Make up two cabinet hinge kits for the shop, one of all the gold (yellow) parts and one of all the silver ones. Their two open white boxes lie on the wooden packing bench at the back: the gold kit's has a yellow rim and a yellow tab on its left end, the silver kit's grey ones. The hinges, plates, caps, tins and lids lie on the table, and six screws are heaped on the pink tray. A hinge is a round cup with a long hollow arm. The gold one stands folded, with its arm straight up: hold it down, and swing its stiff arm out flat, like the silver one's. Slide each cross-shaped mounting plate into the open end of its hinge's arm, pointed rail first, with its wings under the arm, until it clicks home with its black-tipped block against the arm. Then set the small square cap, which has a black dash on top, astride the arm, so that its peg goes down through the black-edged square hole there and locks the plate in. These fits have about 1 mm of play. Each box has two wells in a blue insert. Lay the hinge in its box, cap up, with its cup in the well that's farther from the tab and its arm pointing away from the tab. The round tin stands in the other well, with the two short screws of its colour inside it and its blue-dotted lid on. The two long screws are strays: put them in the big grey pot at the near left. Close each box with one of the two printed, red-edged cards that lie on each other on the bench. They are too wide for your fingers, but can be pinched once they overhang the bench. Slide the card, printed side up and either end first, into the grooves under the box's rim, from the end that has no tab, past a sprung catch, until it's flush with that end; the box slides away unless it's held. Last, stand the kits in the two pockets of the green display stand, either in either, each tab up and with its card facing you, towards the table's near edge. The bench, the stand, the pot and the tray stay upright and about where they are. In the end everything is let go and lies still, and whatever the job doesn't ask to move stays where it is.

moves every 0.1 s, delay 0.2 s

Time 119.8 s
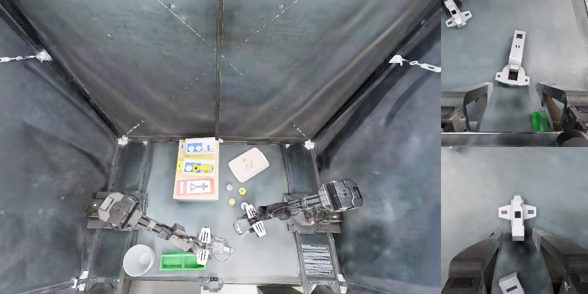C563 R540775275457589482462500592033 L503773251549587494512501599062

L503503499
L503503499
L502503499
L501502499
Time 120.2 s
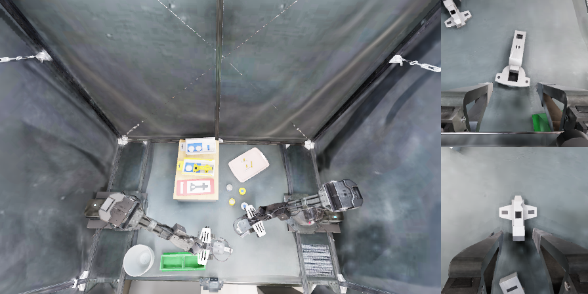C563 R540775275457589482462500592033 L503774251549587494512501599062

hold
hold
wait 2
R500500501500500500466 L499501499500500500460
R500500501500500500466 L499501499500500500460
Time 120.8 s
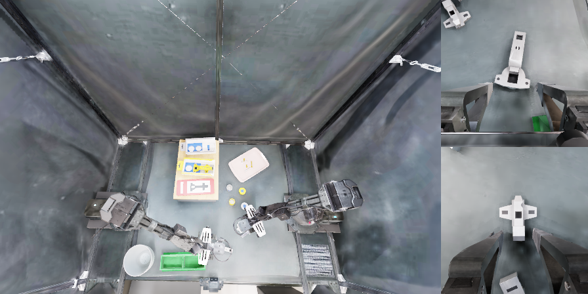C563 R540775275457589482462500592033 L504774251549587494512500599062

R500500500500500500481 L499501500500500500460
R500500500500500500487 L499501500500500500460
R500500500500500500487 L500500500500500500460
R499499501500500500487
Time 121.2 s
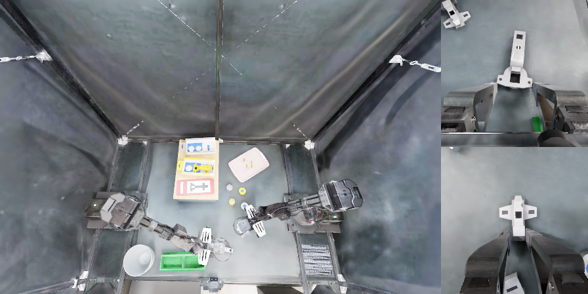C563 R540775275457589482461500592014 L504774251549587494512500599048

R499493496500499502490 L499494504
R500488492500497504490 L499487509500500499490
R501488486498500502490 L498489520499500497490
R503491483497503498490 L498492530499500495490
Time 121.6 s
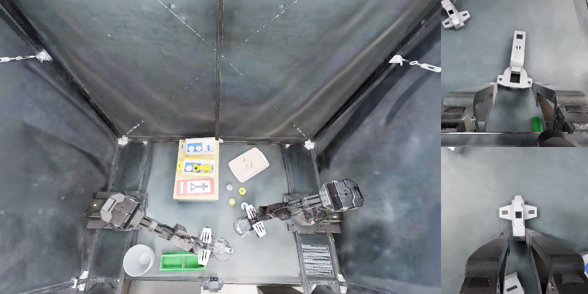C563 R540774274456588482461500592013 L504774251549587494512500599048

R504496484497506495490 L500495532499500491490
R502496485498507495490 L500497529499500488490
R501497487500509495490 L501496518500501488490
R500498492501505497490 L500497506500503489490
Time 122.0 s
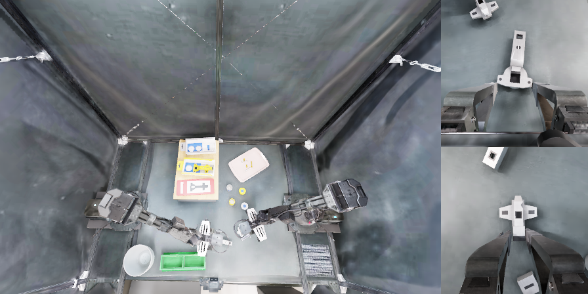C563 R541771269457588481468505595013 L503774260554584493510501599048

R499499492502504497490 L500497503502503491490
R499500496502503498490 L500498502503504491490
R500501497 L499498499502506492490
R499501494502504499490 L498500497503506491490
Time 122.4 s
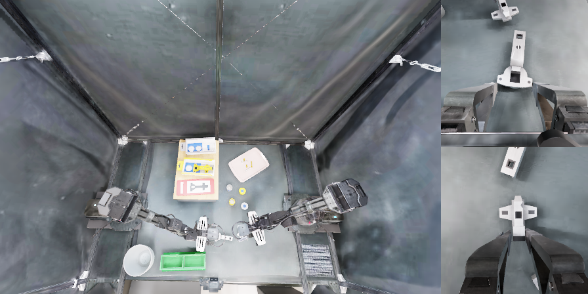C563 R541770266459590485478506597013 L504775263564577493507503600048

R498501491502509498490 L498503499503505491490
R499501487503509499490 L499502499504505493490
R498502488504509500490 L499501500504504496490
R498502492503505500490 L499500500503502498490
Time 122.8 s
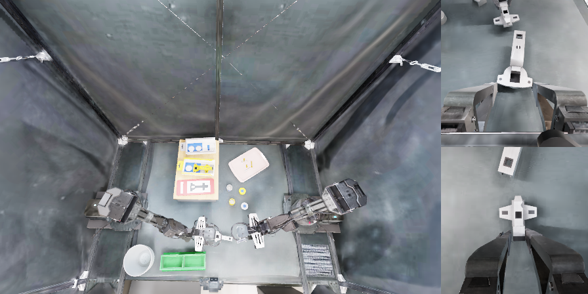C563 R541770264460591490488505599013 L504775263570570491510503599048

R497502494503504501490
R496502495503507502490 L498501502
R496502494503507502490 L498501502
R494502494504507503490
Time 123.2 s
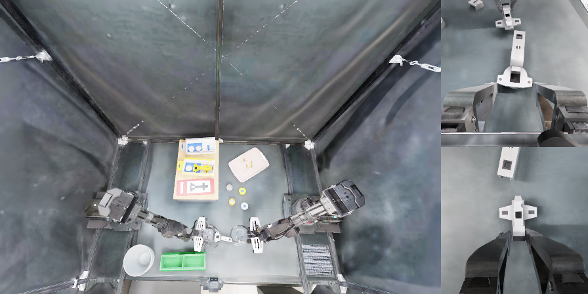C563 R540770261459591497499503600013 L504774262572569490512501599048

R493503496503508504490
R495503498503505503490
R496502498503502502490
R496501499502502502490
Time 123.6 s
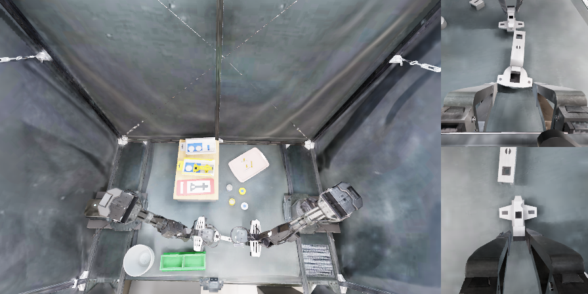C563 R538771260455589504510500599013 L503775263572569491512500599048

R498501499
hold
hold
hold
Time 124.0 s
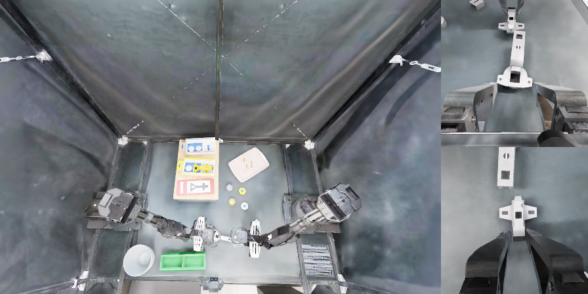C563 R537771259454588507513499599013 L503775263572569491512500599048

hold
hold
hold
hold
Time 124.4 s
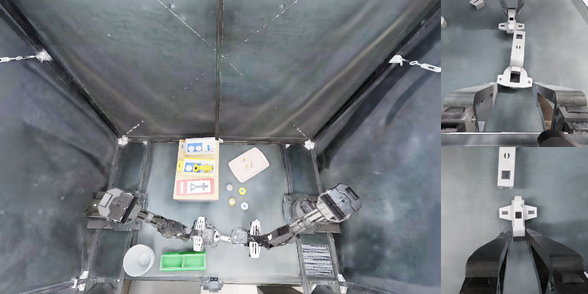C563 R537771259454588507513499599013 L503775263572569491512500599048

hold
R498501497500502500490
R496501494500503500490
R496501493500503500490
R496500492500503500490
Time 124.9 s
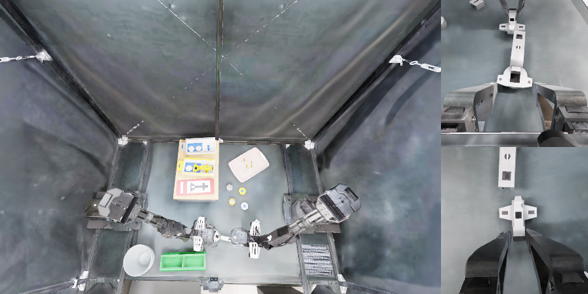C563 R537771259454588508515499599013 L503775263572569491512500599048

R496500493500504500490
R497500492500504500490
R498500495
R498499497
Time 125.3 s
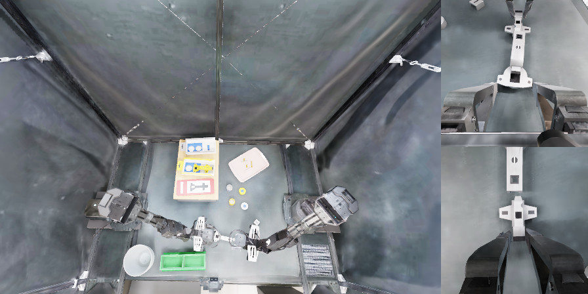C563 R535772256454588510519499598013 L503775263572569491512500599048

hold
hold
hold
hold
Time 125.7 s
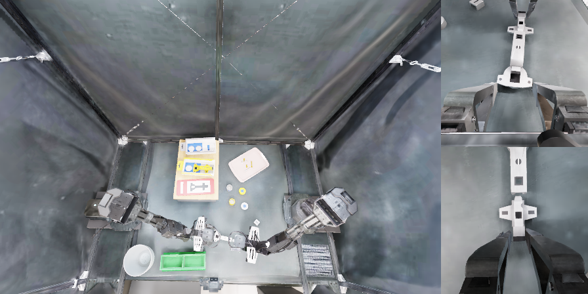C563 R535772255454588511521499598013 L503775263572569491512500599048

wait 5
R499500501
R497500501501500501490
R495500502
R495501503
R495501503502501501490
R494501503
R494501503
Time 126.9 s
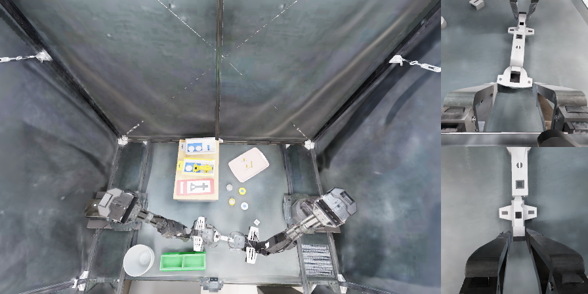C563 R533772255453588511520498598013 L503775263572569491512500599048

R495502503
R496501502
R496501503
R497500502
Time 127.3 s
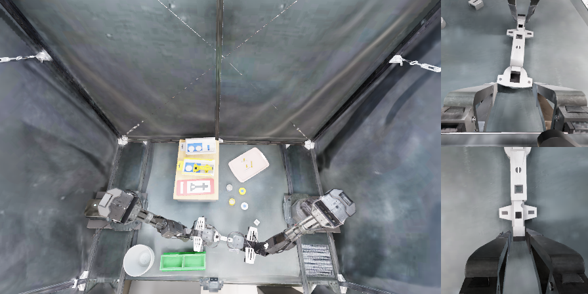C563 R532772255453587513521497598013 L503775262572569491513500599048

R498501503
R499501502
R499501502
R499501502
R499500502
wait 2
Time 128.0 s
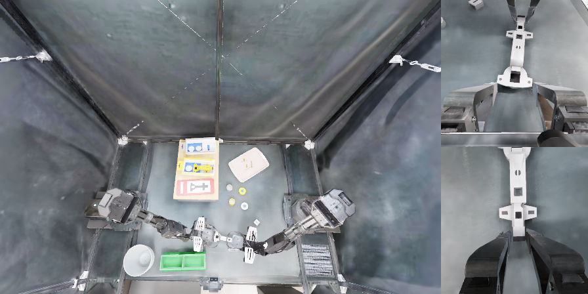C563 R532772255453587513521497598013 L503775262572569491513500599048

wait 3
R498501501
R495500501
R493500501
R492499501499501499490
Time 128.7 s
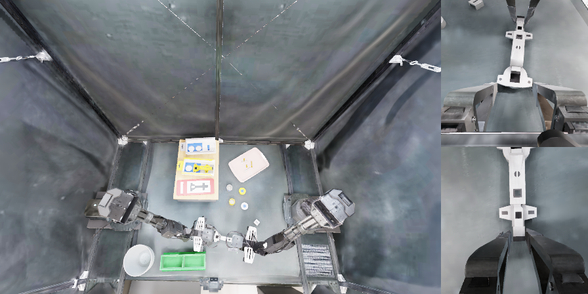C563 R531772256453587513521497598013 L503775263572569491513500599048

R491499500
R492499501
R492499500499500499490
R492498500
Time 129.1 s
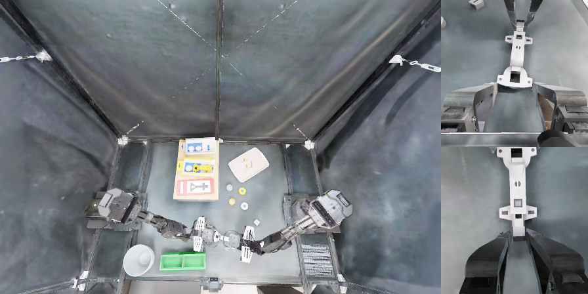C563 R528772256454588513521497598013 L503775263572569491512500599048

R492499501498500499490
R492498501
R490497501
R490496501
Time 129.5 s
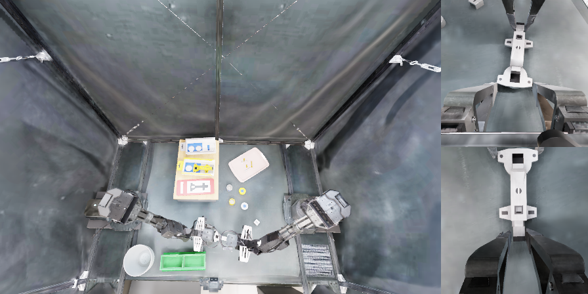C563 R526772257455589512520497598013 L503775263572569491513500599048

R491496501 L502498500
R493496501 L503498500
R495496500 L502498500
R496496500 L502499500
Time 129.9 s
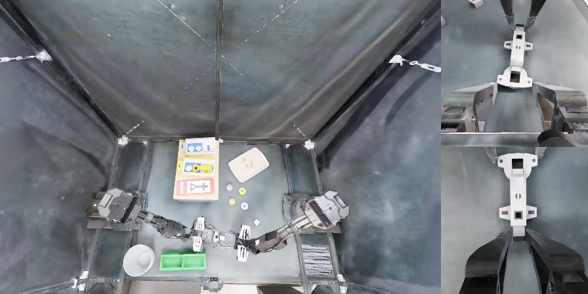C563 R525772257456589512520497598013 L503775263572569491513500599048

R497496499 L502498500
R497497500
R497497500 L502499500
R497497500 L502499500
R497497500500501501517 L502499500
R497497500500501501517 L502499500
R498498500500500501513 L502499500
R502501499
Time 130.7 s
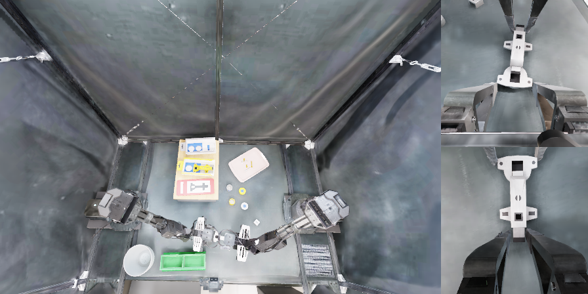C563 R524771257455589512521498598022 L503775262572569491512500599048

R503501499
R503501499
R503501499
R503501499
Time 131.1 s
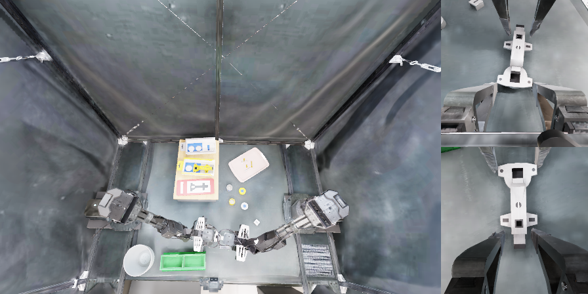C563 R523771257455588512521498598029 L503775262572569491512500599048

R502501499
R506494499499499501500
R508486497498498503500
R513480500498498503500 L500500500500500504490
R516479504498499503500 L501499501501500507490
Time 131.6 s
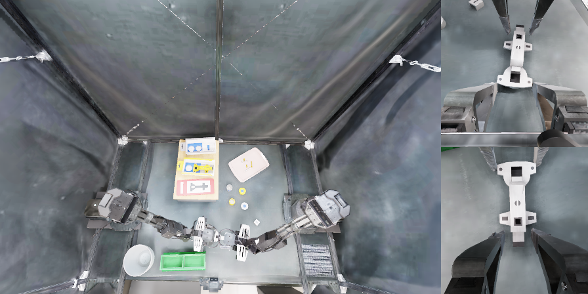C563 R524770257454588511521499598029 L503775262572569491512500599048

R523487513497504501500 L501498500500499510490
R529493519497507499500 L500497499499497510490
R533500523496511496512 L500498500497495508515
R535503525495514495512 L500499500496495505515
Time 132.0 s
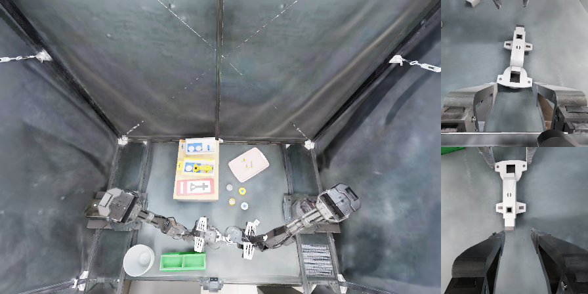C563 R530764259451587509522503597029 L504775263566574493516496599048

R525505520496512495507 L499499500495495502513
R525506521497513495500 L500498499497498500500
R529508523496515494500 L500498498
R522507518497511495500 L500498497
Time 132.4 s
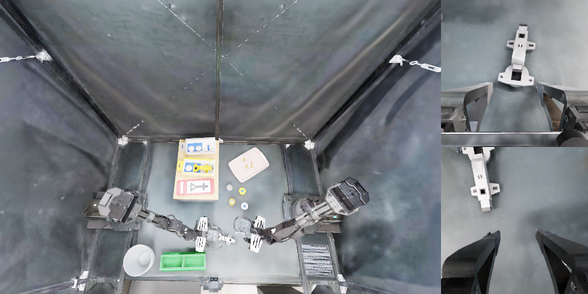C563 R540763266456589510536507593041 L504775263563578494512498599062

R523508519497512495500 L496489498498501499500
R528511522497515494500 L492480499498501497500
R530514523497517492500 L488476500500503496500
R530518523498517490500 L485477502503505497500
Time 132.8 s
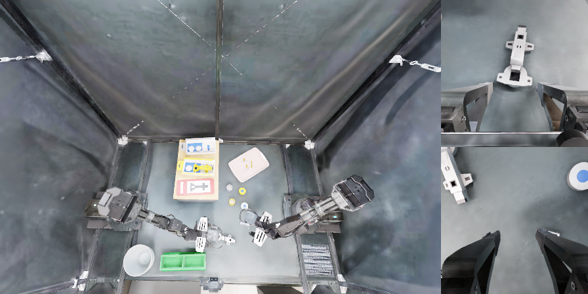C563 R549765272462592512549509586041 L503774263563577493512500599062

R520514515499511493500 L481481503507508498500
R510509509500506496500 L479484504510510498500
R504504504 L476485505513512499500
R503504503 L473485507515514499500
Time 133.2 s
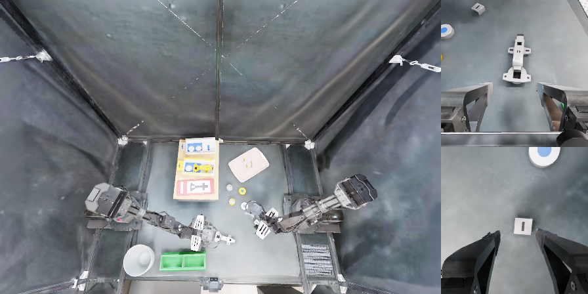C563 R557768277471595515563507577041 L500765264566575493518494598062

R503504503 L471486509515515499500
R503505503 L472486510515515499500
R502504503 L472487511515514500500
R501503502 L471488513515514500500
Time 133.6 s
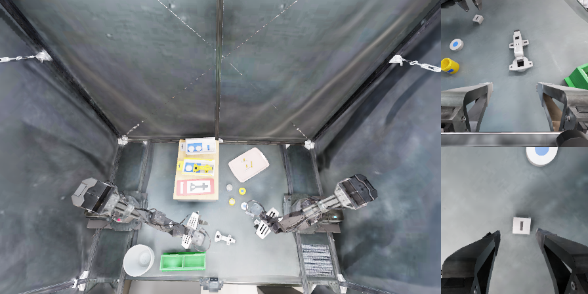C563 R557768278472595515564507576041 L492759267566575495535475590062

R501501501 L470489512515514500500
L470489513515514500500
L470490514515514500500
L470490514514514500500
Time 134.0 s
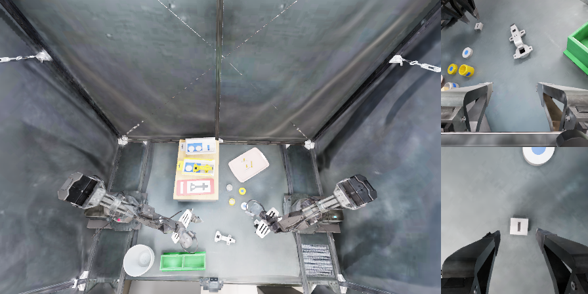C563 R557769278473595515565506576041 L483753272567574497551457575062

L470490515514514500500
L470491517514513499500
L470492518513513499500
L470491517514514498500
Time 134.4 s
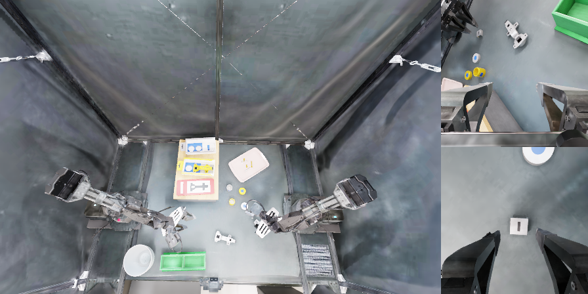C563 R558769278473595516565506576041 L474746276568573498563443553062

L469491518513513497500
L469492518513512497500
L480499512508507499500
L482500510507506499500
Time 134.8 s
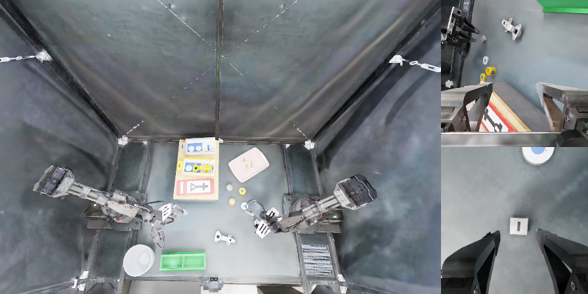C563 R558769278473595516565506576041 L464739282572569498567431528062

L482500509508506498500
L481500510507506498500
L487504507505504500500
L490505506503502500500
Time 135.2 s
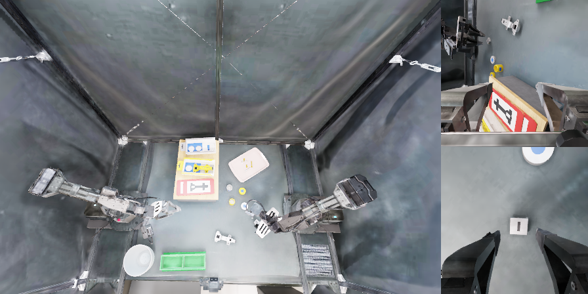C563 R558769278473595516565506576041 L457735286576565498565425513062

L491505505503502499500
L491505505504502499500
L492506505503502500500
L493507504503502501500
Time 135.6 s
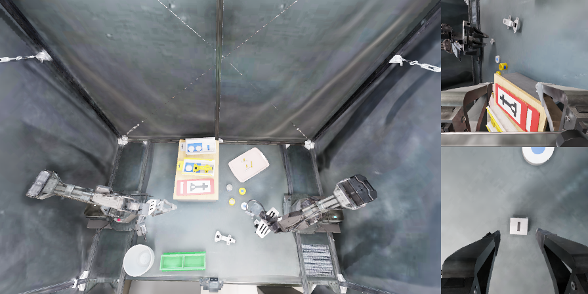C563 R558769278473595516565506576041 L454733288579561498561421506062

L493507504503501501500
L493506503503502501500
L494507502502502501500
L497508502
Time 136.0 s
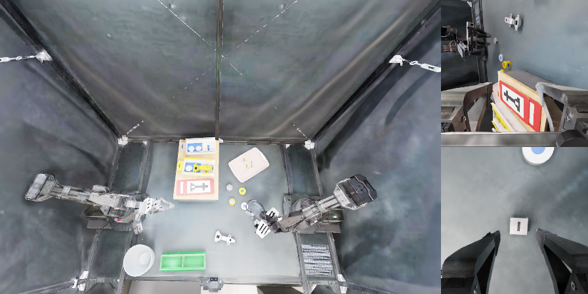C563 R558769278473595516565506576041 L451732290581558499558419500062

L499509500499499503500
L500509499499499503500
L500510499499500503500
L500510498499500503500
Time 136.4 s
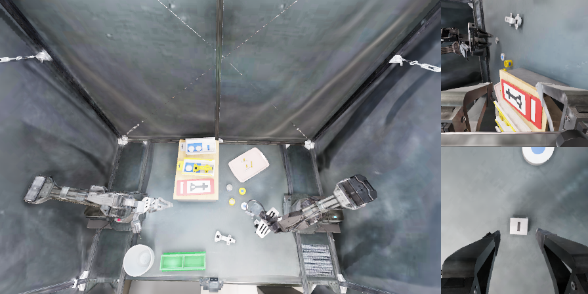C563 R558769278473595516565506576041 L450731291582557499557418498062

L500508499
L500505499
L500503499
L500502499
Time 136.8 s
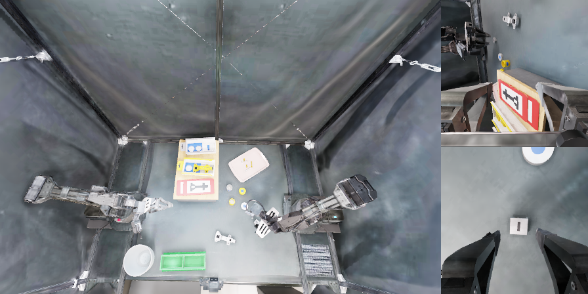C563 R558769278473595516565506576041 L450733291581559499559419499062

hold
hold
hold
hold
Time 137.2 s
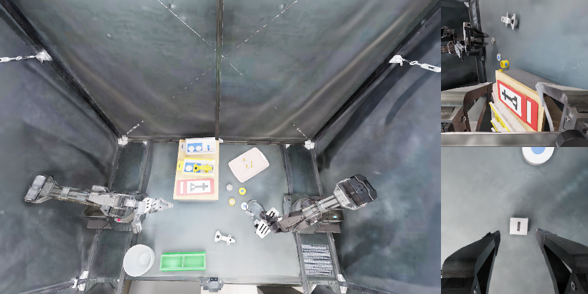C563 R558769278473595516565506576041 L450734290580559499559420499062

R500503500500500499500
R500505500501501498500
R499508501501502497500
R497509501501503497500
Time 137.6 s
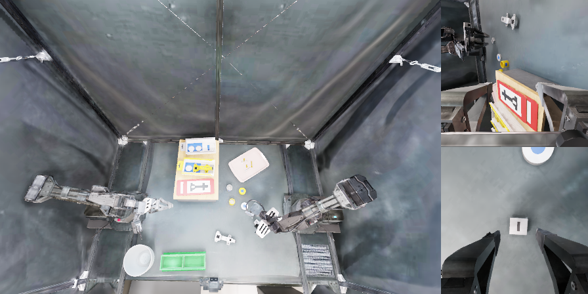C563 R558770278474595516565505576041 L450734290580559499559420499062

R495507500501503498500
R494505499501502498500
R495505499500502498500
R495505499500502498500
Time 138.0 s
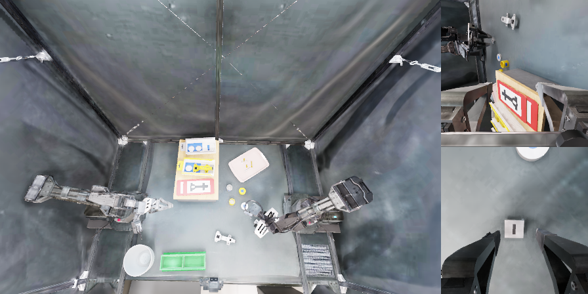C563 R559773279479596518567500574041 L450734290581559499559419499062

R495506499501503499500
R495504498
R496501498
R495499497
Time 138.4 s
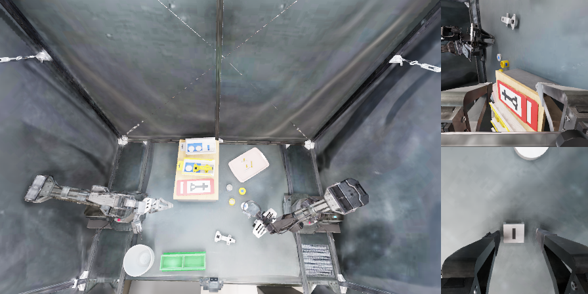C563 R558776280483596520569497572041 L450734290581559499559419499062

R496499497
R496499497
R496498497
R498499498
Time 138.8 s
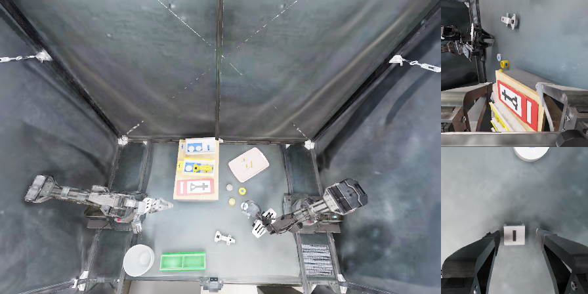C563 R558776280483596520569497572041 L450734290581559499559419499062

R498499498
hold
hold
hold
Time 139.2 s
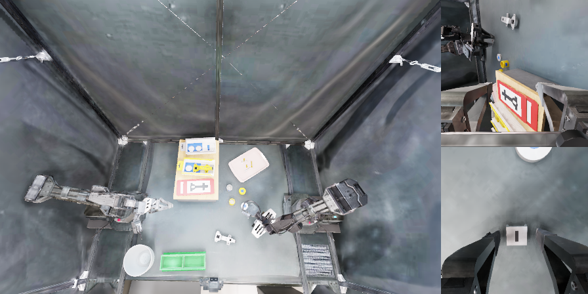C563 R557776279482596520569498572041 L450734290581559499559419499062

hold
R500500500500500499460
R501500500500500499460
R500500500500500500473
R500499500500500500476
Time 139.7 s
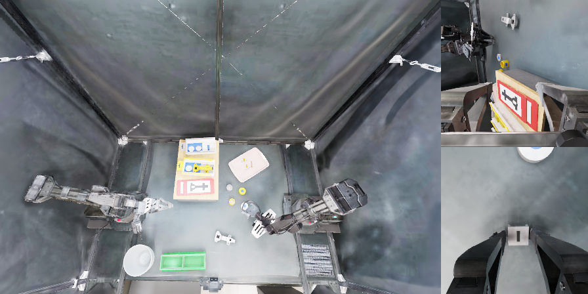C563 R557776279482596520569498572025 L450734290581559499559419499062

R500500500500500500476
R500500500500500500476
R496495497499499502490
R492490495498499504490
R483485488498495506490
R475484483499490506490
R469484479500485506490
